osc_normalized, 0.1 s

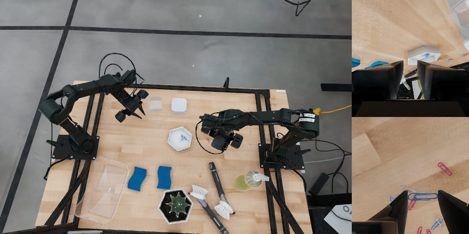R 65 -194 68, 1 0 -100, 42 91 0, 30. L 152 186 100, -37 -60 -71, 76 -64 15, 19. Camera -253 18 1052, 39 0 -92, 5 -100 2

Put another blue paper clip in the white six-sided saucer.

[0.004, 0.065, -0.001, 0.000, 0.011, -0.070, 1.00, 0.000, 0.000, 0.000, 0.000, 0.000, 0.000, 0.49]
